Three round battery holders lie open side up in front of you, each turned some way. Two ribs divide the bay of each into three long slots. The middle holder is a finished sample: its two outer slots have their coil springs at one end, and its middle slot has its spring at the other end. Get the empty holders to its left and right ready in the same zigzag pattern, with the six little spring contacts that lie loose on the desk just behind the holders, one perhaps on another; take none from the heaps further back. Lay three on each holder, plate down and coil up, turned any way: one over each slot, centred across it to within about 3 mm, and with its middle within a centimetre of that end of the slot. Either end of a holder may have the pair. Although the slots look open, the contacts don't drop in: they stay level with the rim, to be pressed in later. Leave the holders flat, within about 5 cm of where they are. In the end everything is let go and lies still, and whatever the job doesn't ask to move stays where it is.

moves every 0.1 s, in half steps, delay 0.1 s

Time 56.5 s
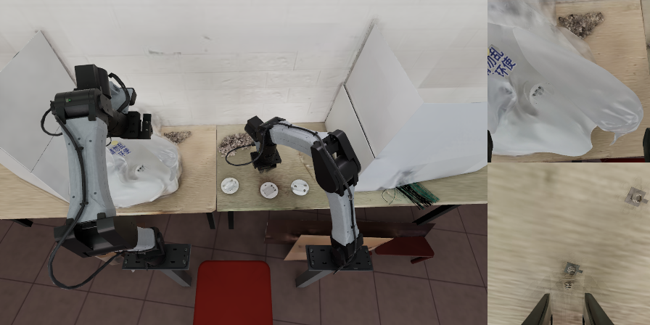C556 R522709379498600500596502528022 L422639369500587549600499502098

hold
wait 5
R502502502
R502506500
R500508498498500498500
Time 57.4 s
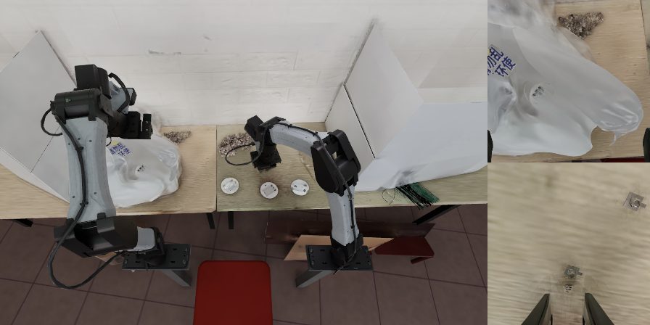C556 R522709379498600501596502528022 L422639369500587549600499502098

R501510496
R503514495
R503512495497500497500
R503510497
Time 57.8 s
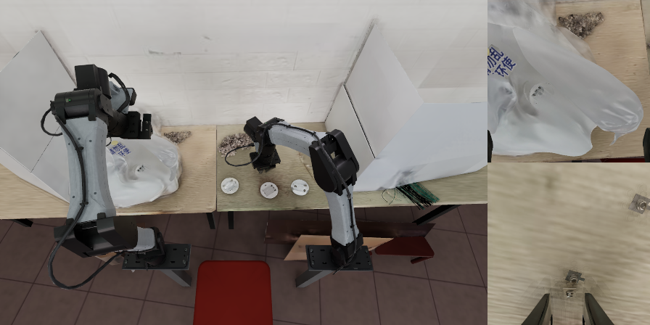C556 R522710379499600501596501528022 L422639369500587549600499502098

R505512495497500495500
R505514495
R503512495497500497500
R503512495
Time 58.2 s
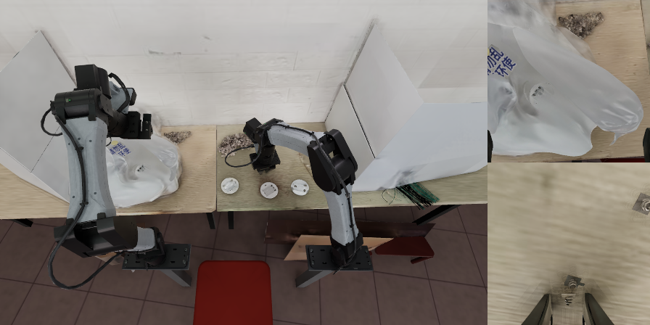C556 R522712379500600500596500528022 L422639369500587549600499502098

R506516493495500497500
R506518493495500497500
R506522491493500494500
R506526491493500494500
R508528492493500494500
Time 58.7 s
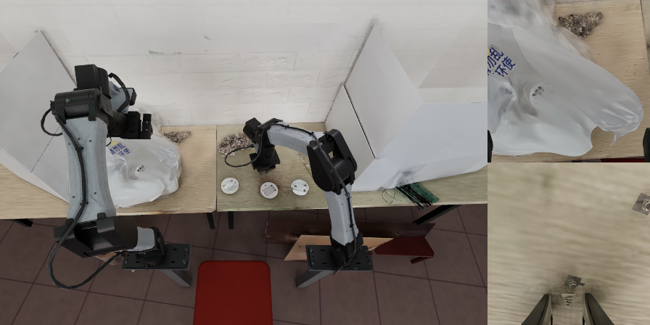C556 R522712379500600499596500528022 L422639369500587549600499502098

R500500500500500500500
hold
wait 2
R500502500500500500495
R500502500500500500495
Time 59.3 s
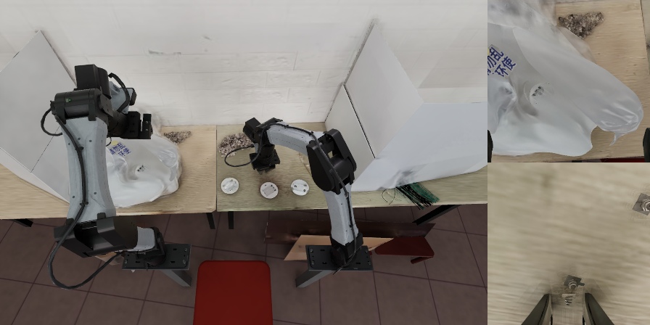C556 R522712379501600499596500528021 L422639369500587549600499502098

R500500500500500500494
R502502498498500500494
R503502497498500500494
R503500497498500500495
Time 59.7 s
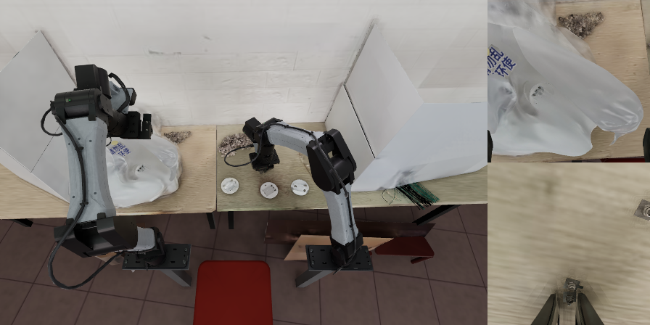C556 R522712380500600500596500528013 L422639369500587549600499502098

R503502497498500500495
R503502497498500500495
R503502497498500500495
R503502497498500500495
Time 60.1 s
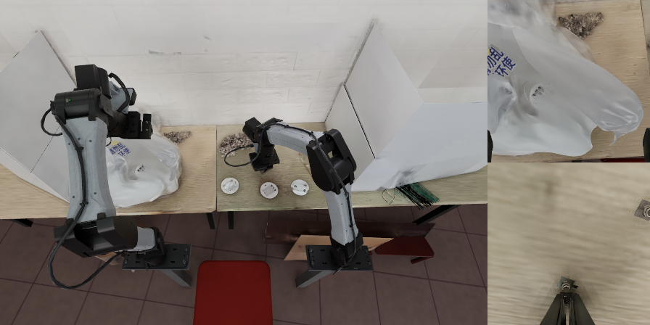C556 R522712380500600500596500528006 L422639369500587549600499502098

R503502497498500500495
R500474502505500503507
R494448507510500509500
R492440506512486509500
R490430506514472509500
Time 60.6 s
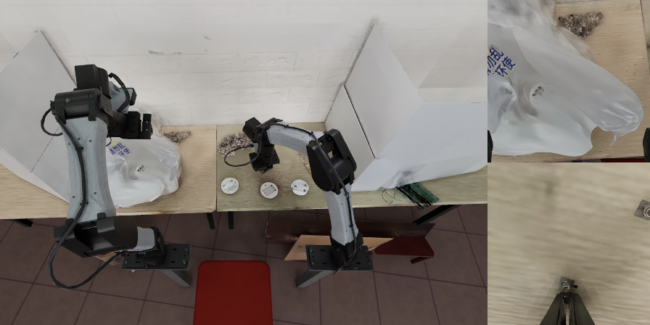C556 R522711380500600500596500528006 L422639369500587549600499502098

R487432503515458507500
R484438498513446505500
R481450492511440505500
R482456490510436502500
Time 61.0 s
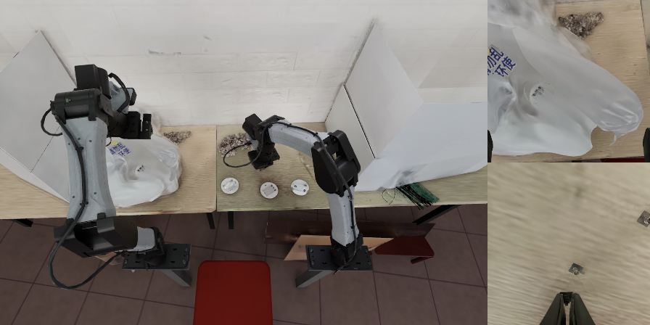C556 R520707380497600504590501544006 L422639369500587549600499502098

R478460487508436502500
R475462486508436502500
R471464483508436502500
R469468483508436502500
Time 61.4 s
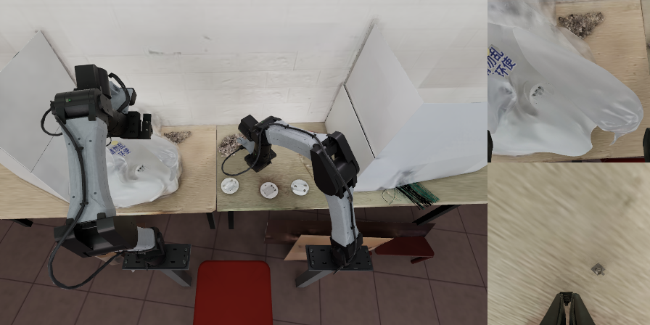C556 R517705378496600504576500565006 L422639369500587549600499502098

R470470481506434499500
R468472480506436499500
R468474480504436499500
R468482478504436499500
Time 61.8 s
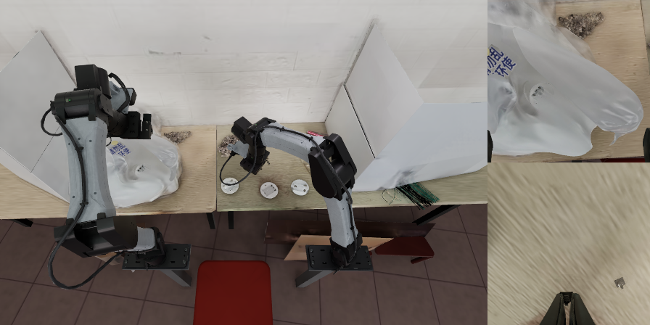C556 R512704375495600505553498585006 L422639369500587549600499502098

R470486477503436497500
R471494475501436496500
R471496475501436496500
R471498475499436496500
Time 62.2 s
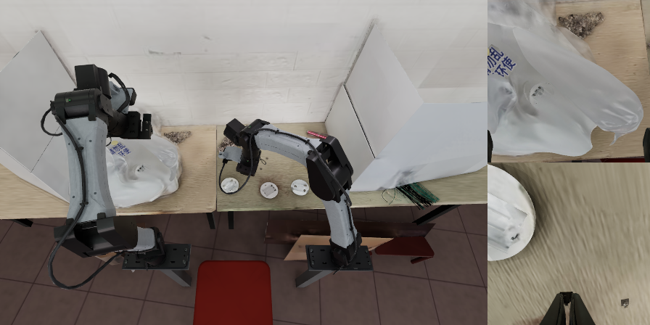C556 R505701372494600505523496597006 L422639369500587549600499502098

R472498477501436496500
R474496478501436496500
R478496479501436496500
R478496481501436496500
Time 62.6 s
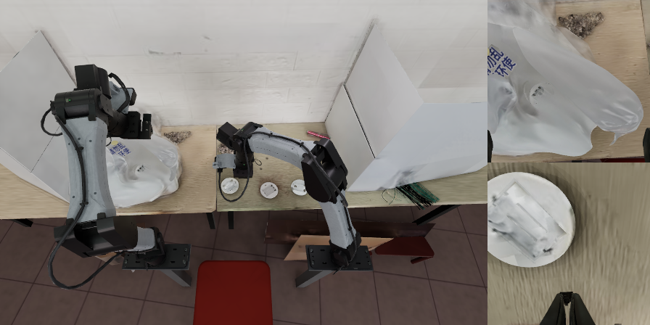C556 R501702369494600505494495600006 L422639369500587549600499502098

R481498483501436496500
R483498484501434496500
R489504483499434494500
R493508486499434494500
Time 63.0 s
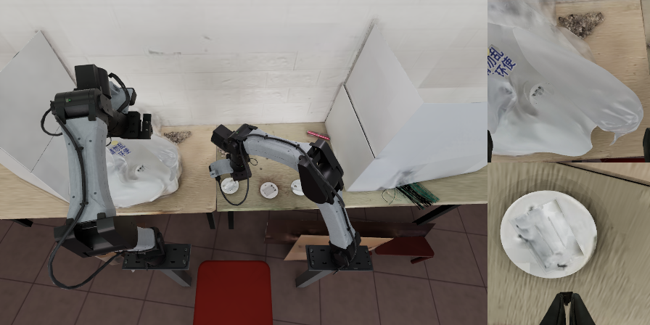C556 R497702367494600505465493593006 L422639369500587549600499502098

R499516487498442491500
R505520489496452491500
R506520491495460493500
R506516491495470493500
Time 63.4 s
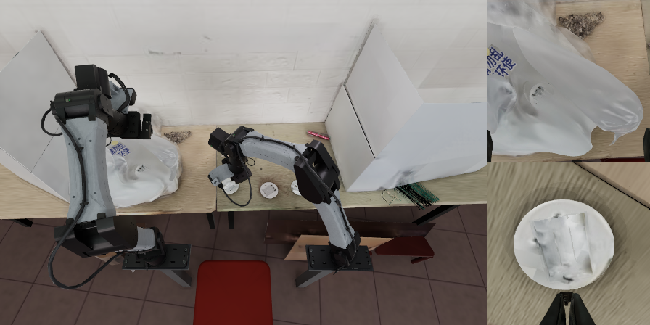C556 R496704366496600503443495582006 L422639369500587549600499502098

R506514491495478495500
R506516491493482494500
R506516491493486494500
R504510491495490495500
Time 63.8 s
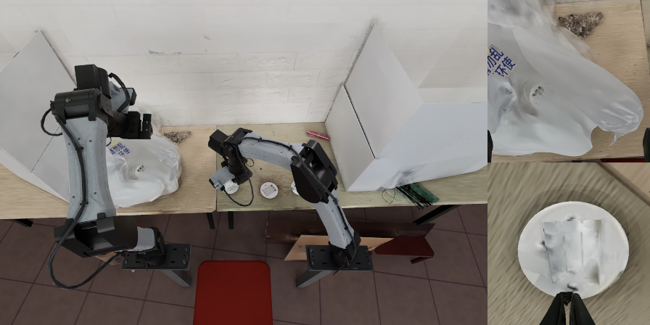C556 R496707365499600502435498576006 L422639369500587549600499502098

R504502493495492497500
R504496493496494499500
R504496493496494499500
R504498491496496499500
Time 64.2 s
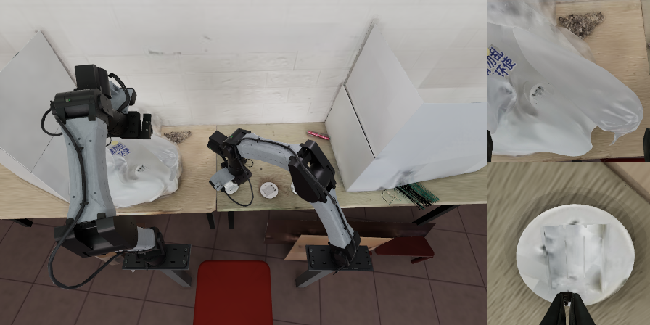C556 R496708365499600501434499575006 L422639369500587549600499502098

R506498491497496497500
R506498491497496497500
R506498491496496499500
R504498491496496499500
R504498491496496499500
R506498491496496499500
R506498491496496499500
R504498491496496499500
R504498491496496499500
R506498491496496499500
R506498491496496499500
R504498491496496499500
R504498491496496499500
R504498491496496499500
R504498491496496499500
R504498491496496499500
R506498491
R506498491
R504498493
